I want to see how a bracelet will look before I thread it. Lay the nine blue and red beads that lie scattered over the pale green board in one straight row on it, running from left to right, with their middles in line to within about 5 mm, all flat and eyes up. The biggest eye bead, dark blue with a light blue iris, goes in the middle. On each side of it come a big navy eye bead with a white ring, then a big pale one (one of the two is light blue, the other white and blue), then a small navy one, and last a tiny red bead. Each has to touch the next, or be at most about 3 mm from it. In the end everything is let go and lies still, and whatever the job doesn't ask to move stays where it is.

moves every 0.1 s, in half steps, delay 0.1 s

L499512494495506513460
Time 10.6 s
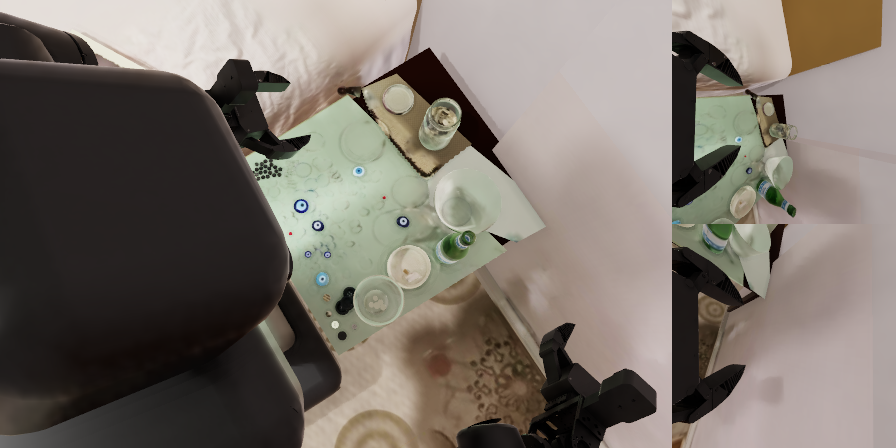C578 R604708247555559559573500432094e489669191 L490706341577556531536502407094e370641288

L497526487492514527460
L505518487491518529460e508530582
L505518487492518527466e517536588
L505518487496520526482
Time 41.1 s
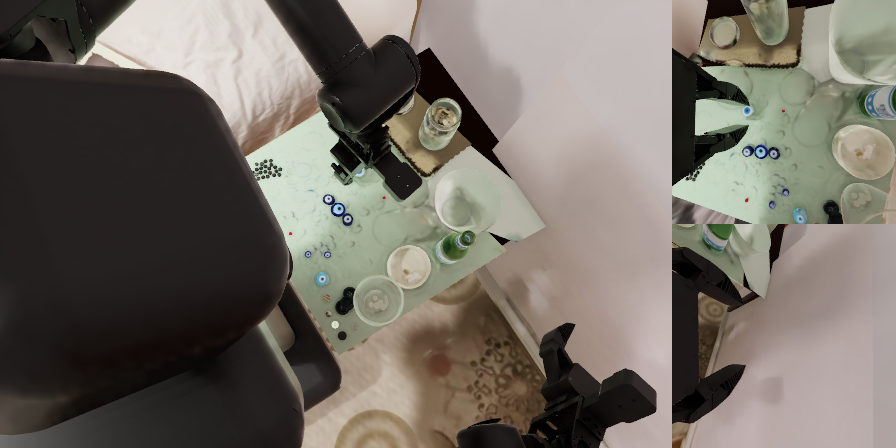C578 R604708247555559559573500432094e489669191 L510742326500600500426500433034e468625363

L506502510
L503500505
hold
hold
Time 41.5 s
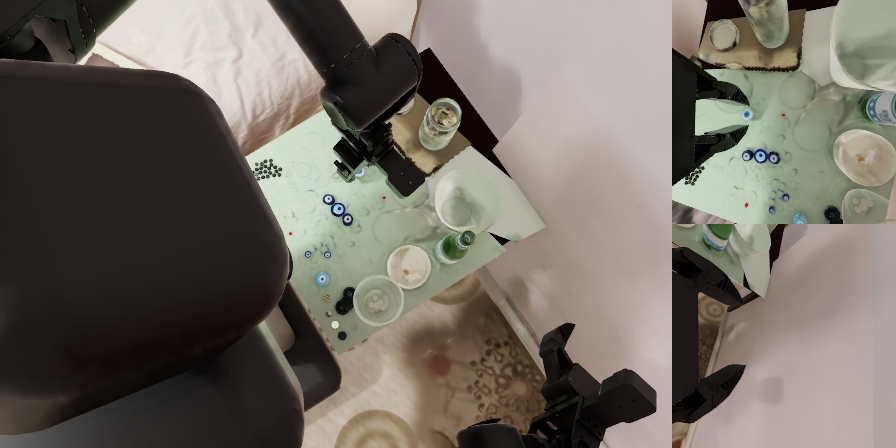C578 R604708247555559559573500432094e489669191 L511742327500600500426500433034e468625363

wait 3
L500506500
L502512500
L500516500
L498514500
L496512499
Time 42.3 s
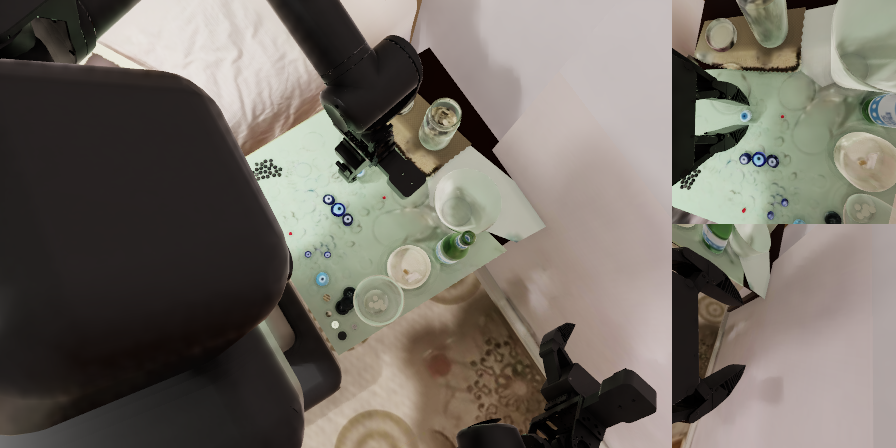C578 R604708247555559559573500432094e489669191 L512744327500600500426500433034e469626362

L498514500
L498510500
L496504499
hold
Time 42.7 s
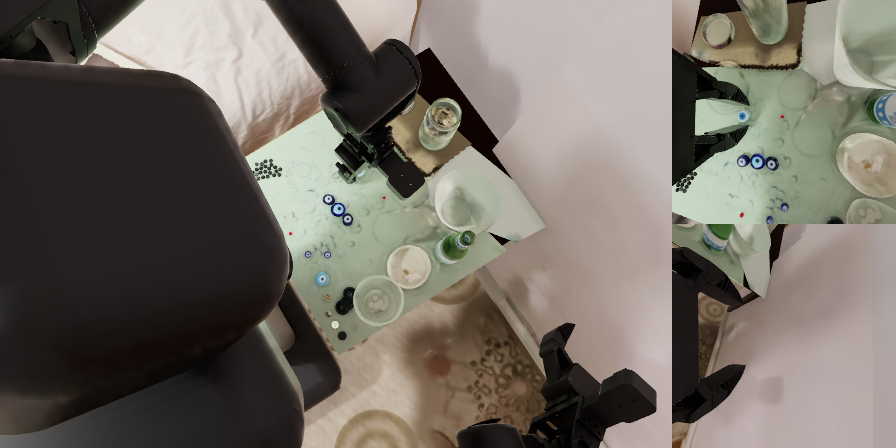C578 R604708247555559559573500432094e489669191 L512746328500600500426500433034e469627362

hold
L499500498500500500479
L499500498500500500479
L499500498500500500484
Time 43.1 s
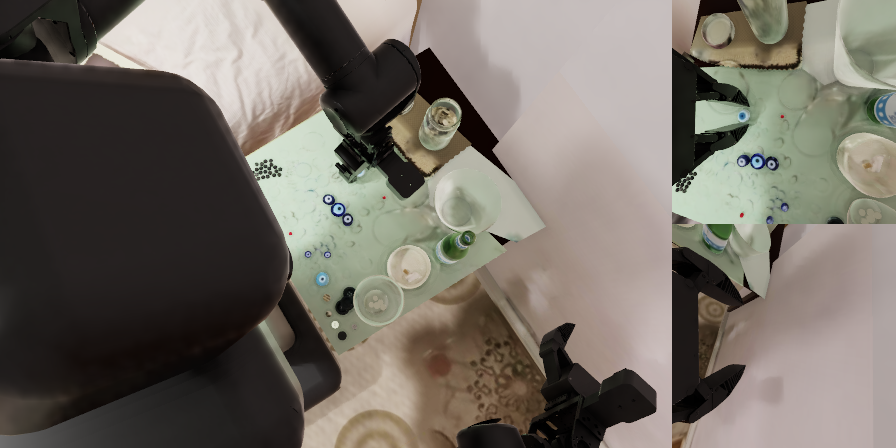C578 R604708247555559559573500432094e489669191 L512746328500600500426500433026e469627362

L499500498498500500492
L500500500498500500492
L500500500500500500492
L500486500
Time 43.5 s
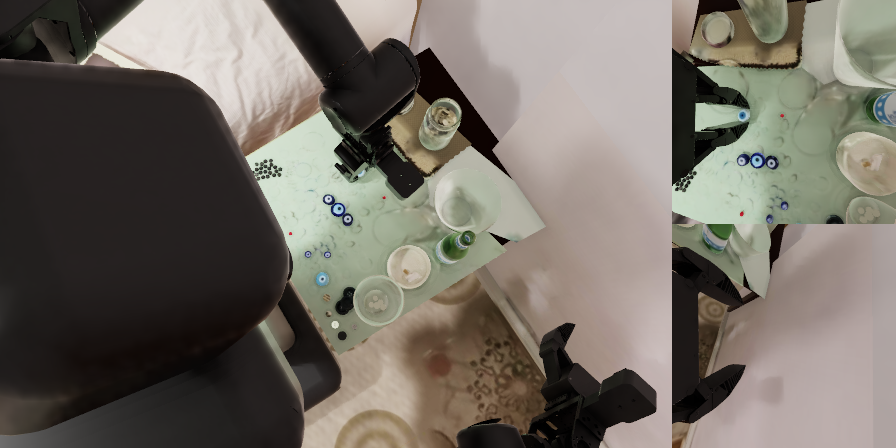C578 R604708247555559559573500432094e489669191 L512746327500600500426500433022e468627362

L500470500
L483468492
L461476483
L439490471
